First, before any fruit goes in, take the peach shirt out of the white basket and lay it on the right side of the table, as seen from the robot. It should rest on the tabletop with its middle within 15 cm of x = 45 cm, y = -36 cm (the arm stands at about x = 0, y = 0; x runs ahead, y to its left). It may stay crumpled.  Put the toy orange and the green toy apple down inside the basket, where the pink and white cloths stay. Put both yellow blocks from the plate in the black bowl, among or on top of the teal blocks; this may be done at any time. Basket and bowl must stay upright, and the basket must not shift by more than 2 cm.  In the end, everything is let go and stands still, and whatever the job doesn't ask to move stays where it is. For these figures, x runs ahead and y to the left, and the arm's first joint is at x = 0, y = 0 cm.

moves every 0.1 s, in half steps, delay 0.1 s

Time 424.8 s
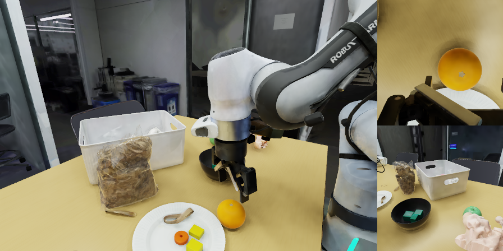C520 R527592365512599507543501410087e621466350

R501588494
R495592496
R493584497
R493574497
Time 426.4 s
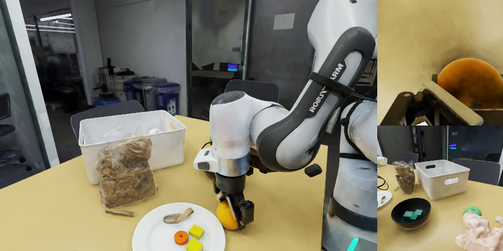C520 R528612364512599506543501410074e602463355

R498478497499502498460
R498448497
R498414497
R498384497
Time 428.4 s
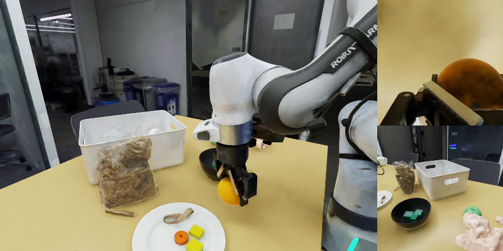C520 R527593364512599506542500409074e622466350

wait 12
R482484521
R465466539
R438436570
R418412595
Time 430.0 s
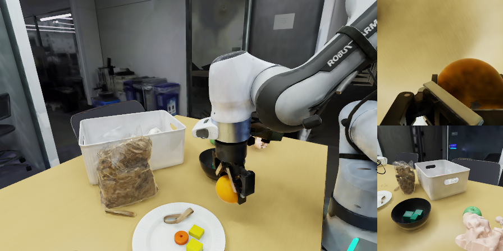C520 R525591366511599505541500409074e621465350

R408398609500496493490
R402396615501496490490
R397398618501496490490
R396402619500496488490
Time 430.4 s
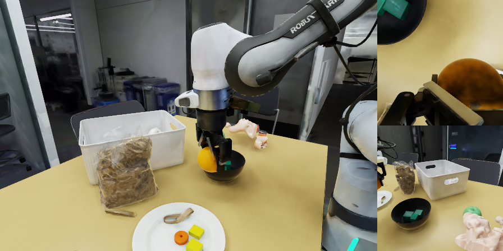C520 R514579379508600506541502409074e617465351

R392412621500498488490
R388420626500498488490
R383438632500498488490
R380450636500496488490
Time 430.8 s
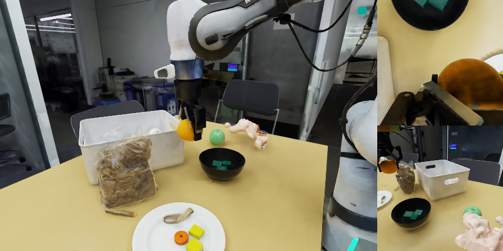C520 R498562398508600506541502409074e603463359

R375470639500496488490
R373484643500496488490
R370494645500498488490
R368502646500498488490
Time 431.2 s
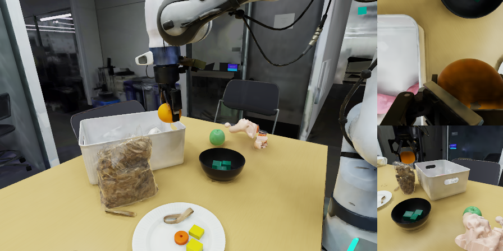C520 R481556417508600505542502409074e586466369

R365508645500498488490
R365514645501498490490
R376552633501498490490
R388588622501498490490
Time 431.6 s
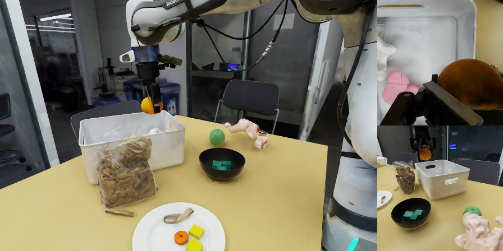C520 R464556436508600505542501409074e567475382

R420634587501498490490
R447662558501498490490
R469674534502498492490
R480674520504498495490
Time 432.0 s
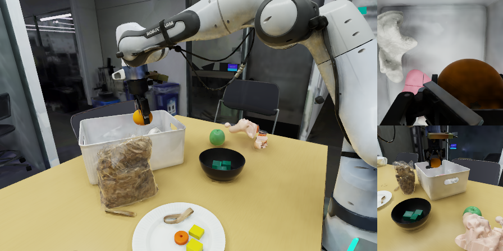C520 R453575448511599504542499409074e553489392

R490652514
R496634509
R502610506
R503596505
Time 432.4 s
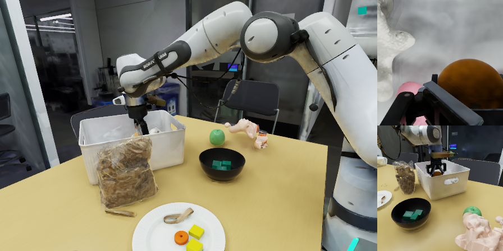C520 R451597449511599504543499410074e547497395

R505580504
R505570504505500497490
R505548504505500497490
R505532504505500497490
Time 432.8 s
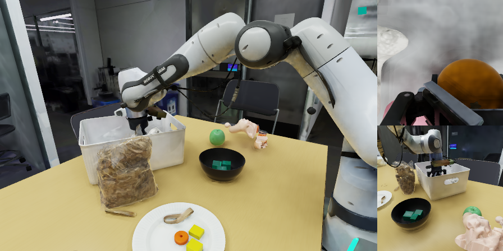C520 R451608450511599504543499410074e545501397

R507520503504502495514
R506514501504502495514
R506514501504502495514
R506514501504500495508
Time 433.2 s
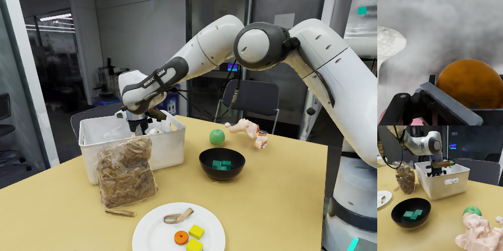C520 R451610450511599504543499410084e545502397

R506512501
R502510499
R501504497
R498500497
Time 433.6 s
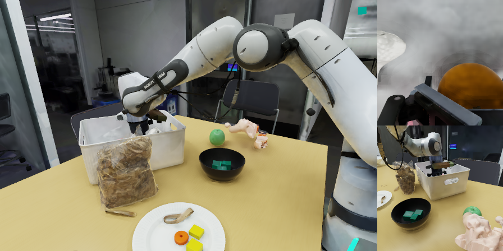C520 R452611450513599506543500410088e544502397

R498498497
hold
hold
hold
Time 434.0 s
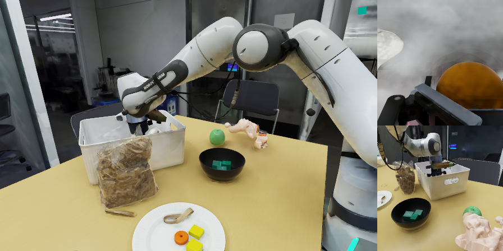C520 R452612450513599506543500410088e544503397

hold
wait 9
R501468502
R501436502
R500386500
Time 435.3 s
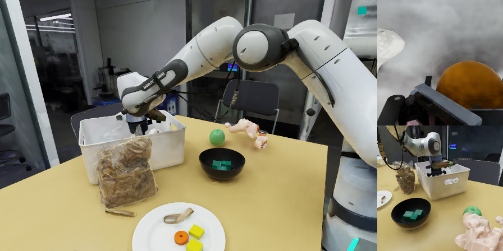C520 R451610450513599506543500410088e544502397

R502348499
R505322497
R507314496
R517320501
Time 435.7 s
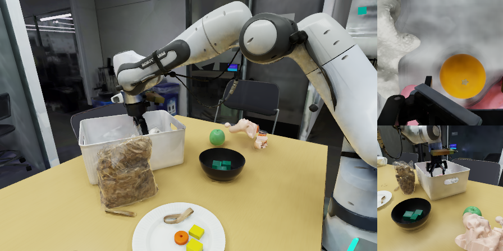C520 R451589451514599507542500409088e547497395

R528328506
R567370526495500503500
R603408546495502503500
R637454562495502503500
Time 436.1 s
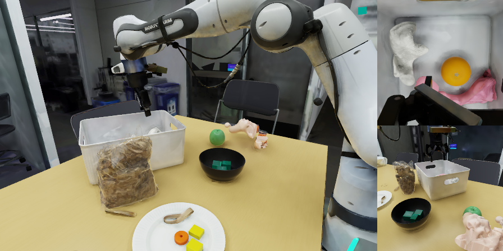C520 R456563454514599508541502409088e553489393

R661486566492504503500
R670504562492504503500
R670510558494502506500
R668516554495502508500
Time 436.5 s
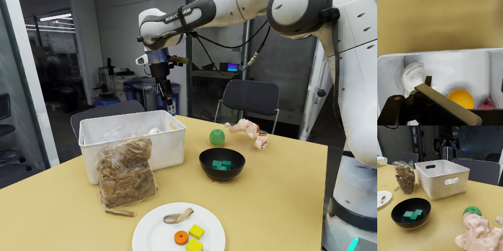C520 R478558468517598507537500407088e564481393

R665520551496502509500
R660540550496504509500
R654558549496504509500
R641588543496504509500
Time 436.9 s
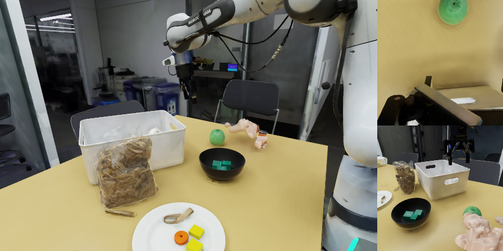C520 R503561480518598506534500406088e574475392

R627608540498504511500
R610624534498504511500
R597632529498504511500
R572612520498502511500
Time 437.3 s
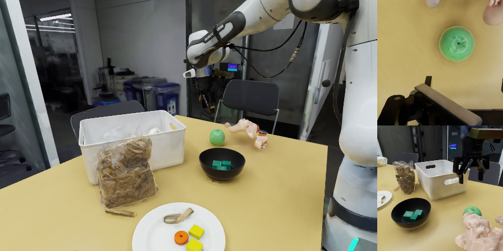C520 R523576488518598505531499405088e579474393

R550590515499500510500
R524556508499500510500
R507528503499500510500
R497510499500498512500
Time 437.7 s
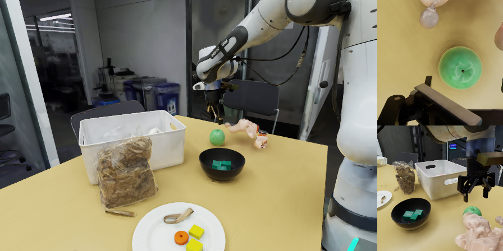C520 R532588491518598504530498405088e580475396

R494504499502498511500
R497504499501498509500
R498506497501500509500
R501504497500500507500
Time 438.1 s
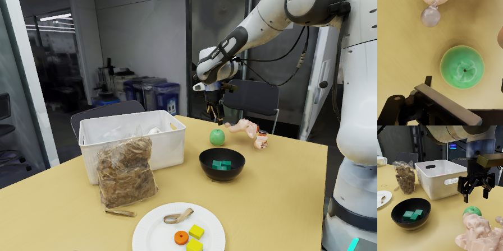C520 R531589491517599504530499405088e579475396

R502500496
R502498496
R500494496
R500496496
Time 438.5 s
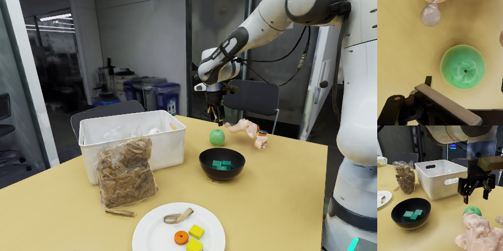C520 R531590491513599504530500405088e580475396

hold
hold
hold
hold
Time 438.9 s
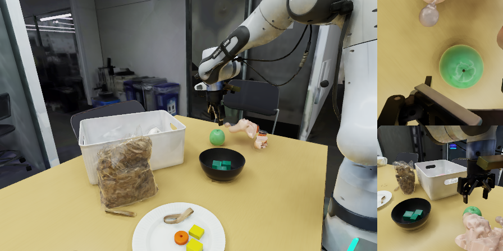C520 R532589491513599504530500405088e580474395

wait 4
R506522498
R513542494
R514562496
R511576498
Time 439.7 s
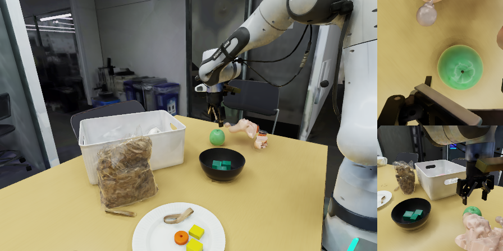C520 R532592490513599504530500405088e580475396

R506582501
R500584504
R500574507
R498564508
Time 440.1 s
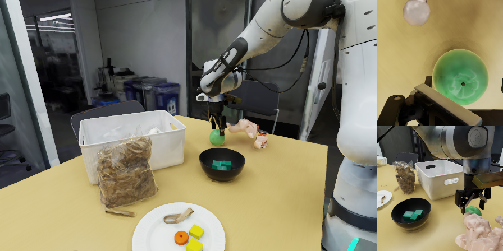C520 R533603489513599504531500405088e578477398

R498552508
R498544508
R500532507
R500522507
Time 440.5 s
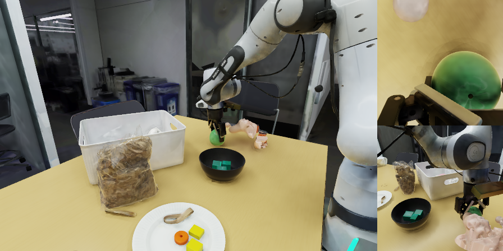C520 R533610489513599504531500405088e576479401

R499514506
R499510506
R499508506500502500460
R499508506500502500460
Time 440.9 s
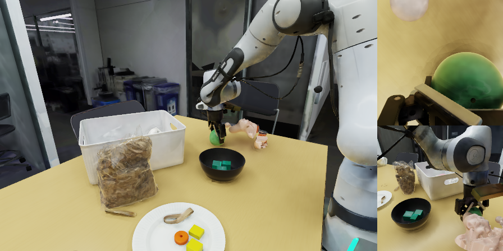C520 R533611489513599504531500405086e575480402

R499506506500502500460
R500508504500502500460
R500508504500502500460
R500508504500502500460
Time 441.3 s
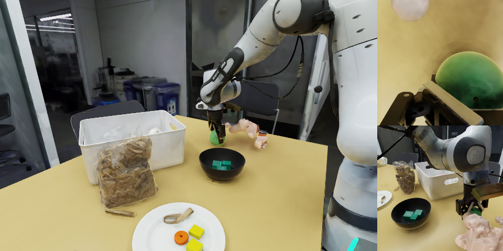C520 R533611489513599504531500405075e576480402

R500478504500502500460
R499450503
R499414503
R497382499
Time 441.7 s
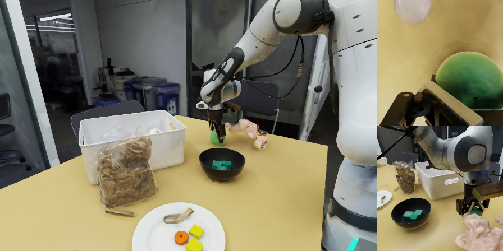C520 R533610490513599505531500405075e576479401

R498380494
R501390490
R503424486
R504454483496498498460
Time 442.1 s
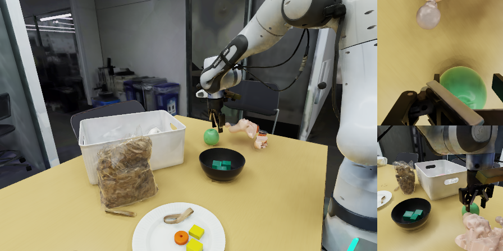C520 R533597492512599506529502404064e579476398

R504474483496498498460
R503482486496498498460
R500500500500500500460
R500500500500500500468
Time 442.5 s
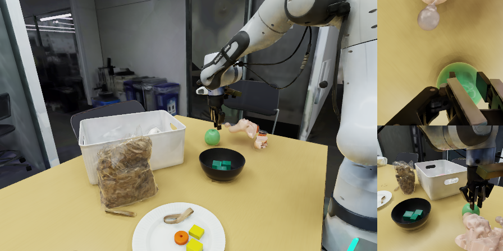C520 R533594491512599506529502404026e580475396

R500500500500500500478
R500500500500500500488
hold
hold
